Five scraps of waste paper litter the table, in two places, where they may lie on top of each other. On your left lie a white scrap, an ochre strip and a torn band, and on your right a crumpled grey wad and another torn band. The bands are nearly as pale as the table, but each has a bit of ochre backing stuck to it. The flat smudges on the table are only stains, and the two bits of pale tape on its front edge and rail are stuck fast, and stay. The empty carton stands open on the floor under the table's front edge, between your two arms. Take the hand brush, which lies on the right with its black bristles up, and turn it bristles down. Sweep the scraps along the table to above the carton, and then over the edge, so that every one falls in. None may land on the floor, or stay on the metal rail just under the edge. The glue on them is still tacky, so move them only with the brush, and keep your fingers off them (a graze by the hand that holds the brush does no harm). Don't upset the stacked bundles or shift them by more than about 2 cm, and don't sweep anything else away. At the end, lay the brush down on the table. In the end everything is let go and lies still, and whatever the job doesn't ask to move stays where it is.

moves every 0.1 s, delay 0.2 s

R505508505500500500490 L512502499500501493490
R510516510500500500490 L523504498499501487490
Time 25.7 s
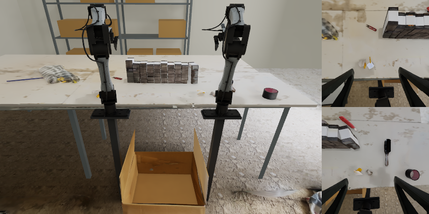C530 R597568549502587550600496502097 L419567548502587548600497502096

R517530518500501500494 L544507496498502476494
R523537525 L559509494497503467500
R525541531 L570509492497504461500
R526541535504499501500 L574504491498503458500
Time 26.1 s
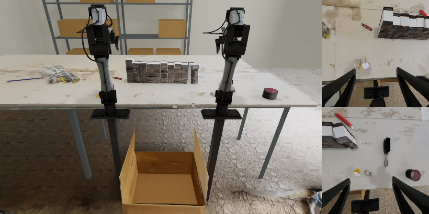C530 R601576552504588547600496500090 L427570548516587546598481501089

R526539536505499501500 L575500492499503457500
R526538537506499501500 L575497493500503456500
R526538537506499500500 L574496495500502455500
R526539537506499500500 L574494497500502455500
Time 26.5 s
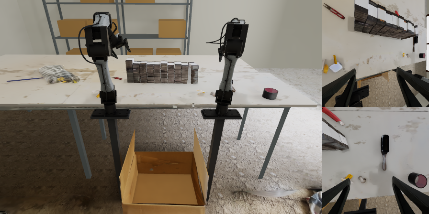C530 R611593561504588546600497498090 L450576544553574540581441501089

R526539536506499500500 L573491498500502455500
R527539536506499501500 L572487500501502454500
R527539535505499501500 L570484502502502454500
R526540535505499501500 L569480503503502454500
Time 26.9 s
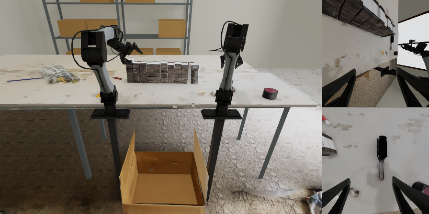C530 R618606570504588547600497497090 L469581541576553536556417504089

R523536532505499500500 L562474505504502457500
R520532528505499500500 L556469506505501459500
R516522522504499500500 L545468505506500465500
R512516518504499501500 L535471505506499470500
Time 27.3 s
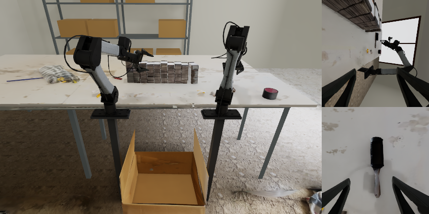C530 R626619579505587548600497496090 L487585540591525533524403507089

R507507512503499501500 L519469505507498478500
R504499509503499501500 L506468506508497485500
R502495507503499501500 L500472505508497490500
R502495506503499501500 L499482502505498494500
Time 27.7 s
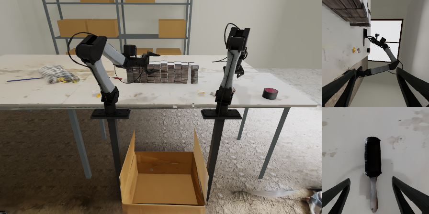C530 R629625581505587549600497496090 L496582541595505532503400506089

R502495506503499501500 L499489501503499497500
R501495506503499501500 L500493501502499498500
R501496505 L500495500
R501498504 L500496500
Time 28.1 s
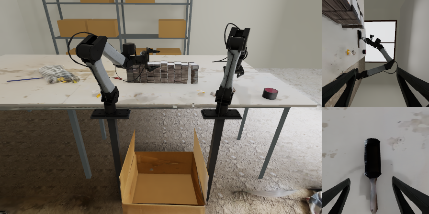C530 R629624582504586551600497496090 L496579541594501533499400504089

L499498500
hold
hold
hold
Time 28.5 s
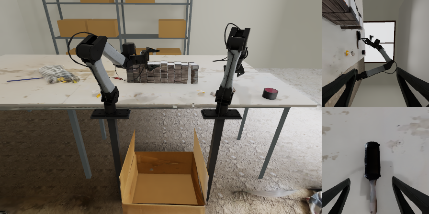C530 R629623583504586552600498496090 L496578542594500534499400503089

hold
hold
hold
hold
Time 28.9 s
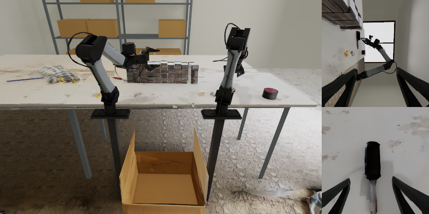C530 R629624583503586552600498496090 L496578541594499534499400502089

R501510506
R502520512
R502518511
R501519512
R501514513
R501514515
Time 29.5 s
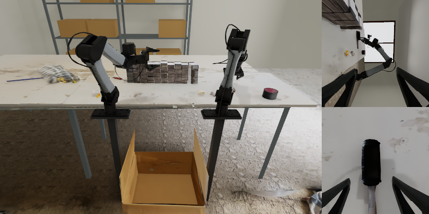C530 R630630585503586550600499496090 L496578541594500534499400502089

R499511511
R499508510
R499506509
R500507509
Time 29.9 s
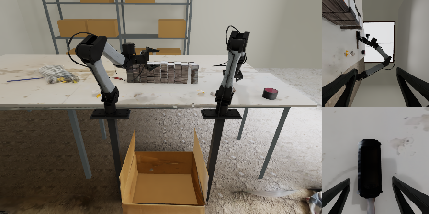C530 R631634588503586551600499497090 L496578541594500534499400502089

R499508508
R498508507
R499507507
R498507507
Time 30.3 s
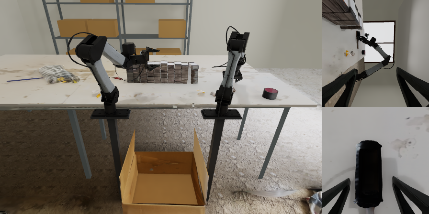C530 R631637590503586551600498497090 L496578541594500534499400503089

R499506506
R499503504
R499501503
R499500502
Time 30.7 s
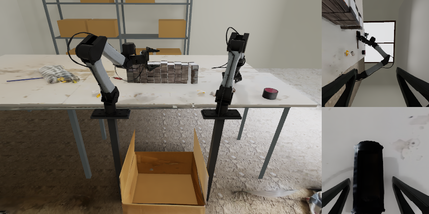C530 R631639591503586552600499498090 L496578541594500534499400503089

R498500502
R498501501
hold
hold
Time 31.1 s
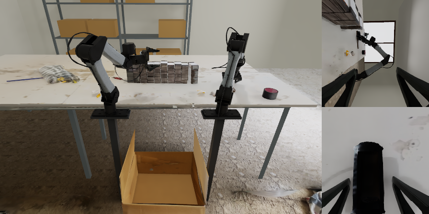C530 R631639592503585552600498497090 L496578541594500534499400503089

hold
hold
hold
R500500499499500500460
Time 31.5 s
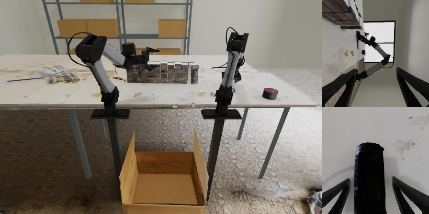C530 R631639592504586552600498496090 L496578541594500534499400503089

R499500500499500500460
R499500500499500500460
R499500499499500500460
R500501499499500501460
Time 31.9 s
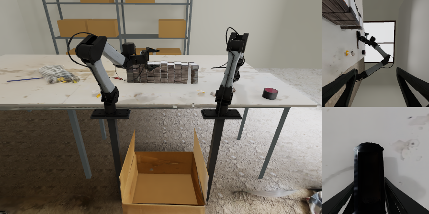C530 R631639592504586552600497496048 L496578541594500534499400503089

R500500499500500501460
R500501499500500501460
R500494496
R500488494
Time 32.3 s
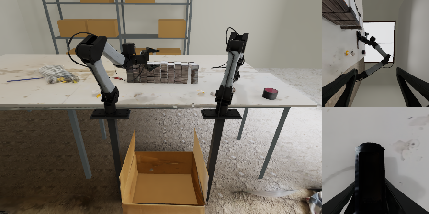C530 R631639592504586551600498496048 L496578541594500534499400503089

R499470487
R497453481
R488431473501499504490
R481415471504499506490
R462415471505499513490
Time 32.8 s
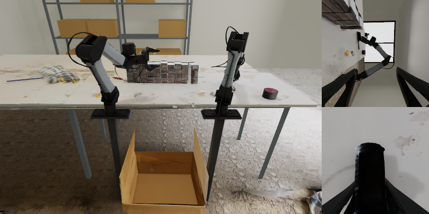C530 R629633587503588547600500495048 L496578541594500534499400503089

R445424470505498520490
R430441469503498527490
R419452469501498531490
R413457470501498533490
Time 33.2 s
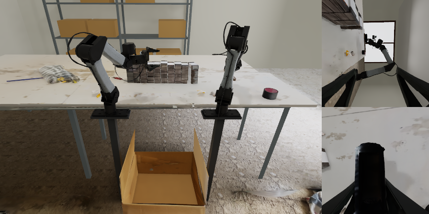C530 R619610579492585551599512495048 L496578541594500534499400503089

R410460469501499535490
R410463470501499537490
R411464473501500537490
R410465479502500538490
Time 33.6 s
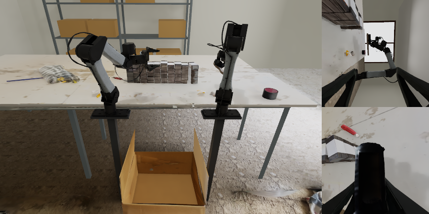C530 R594598571467579551592540497048 L496578541594500534499400503089

R410465484503500539490
R411465491504500539490
R412464497505501540490
R413464504506501540490
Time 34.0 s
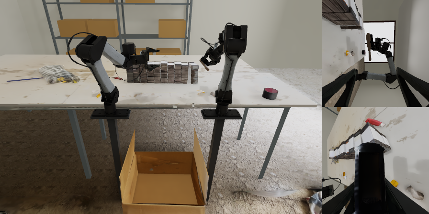C530 R562592564440563549570571495048 L496578541594500534499400503089

R414463508507502540490
R415460513509503541490
R417455515510503541490
R427455518511505538490
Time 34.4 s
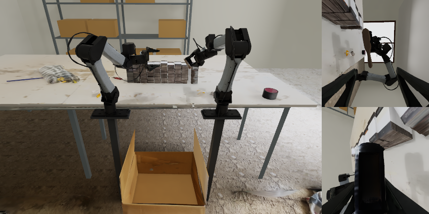C530 R536592562423544546546588492048 L496578541594500534499400503089

R436456519511506536490
R455457516512506530490
R470457513512506526490
R488459509512506519490
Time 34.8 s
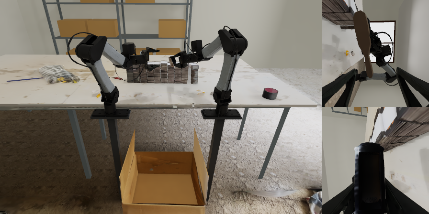C530 R512590565414522547520598490048 L496578541594500534499400503089

R498465506512505513490
R503471503510504509490
R503478500509502506490
R502482499508501505490
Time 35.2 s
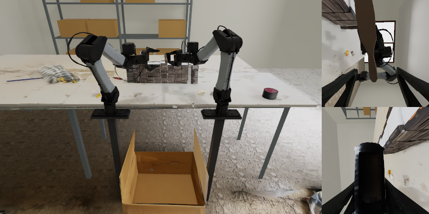C530 R509584568414510551507599493048 L496578541594500534499400503089

R502483498508501504490
R502485498507501503490
R502488498506501502490
R501490498505500502490
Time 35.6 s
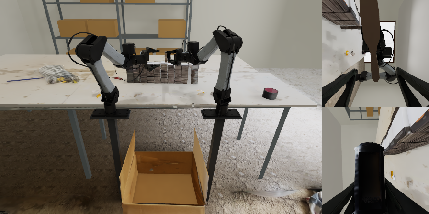C530 R509582568415506552505600496048 L496578541594500534499400503089

R501491498504500501490
R501492498
R500495498
R500498499
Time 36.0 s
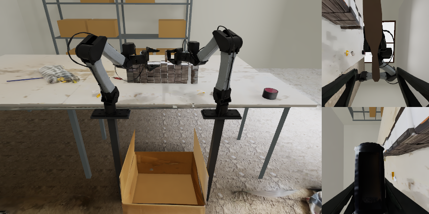C530 R509580568415503552503600499048 L496578541594500534499400503089

hold
hold
hold
hold
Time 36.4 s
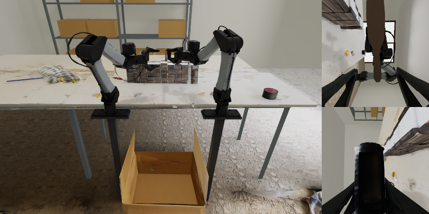C530 R509579568415502552503600501048 L496578541594500534499400503089

hold
hold
hold
hold
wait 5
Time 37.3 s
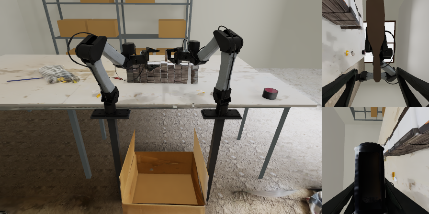C530 R509579568415502552503600501048 L496578541594500534499400503089

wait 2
L512499506
L523498511500501499500
L532497516
L533492521502499497500
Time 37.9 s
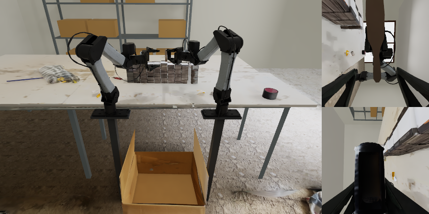C530 R509579568415503552503600500048 L500580542595502532500400505089

L526486519503498496477
L519485517503498496477
L511486513503498496488
L506489509502498497500
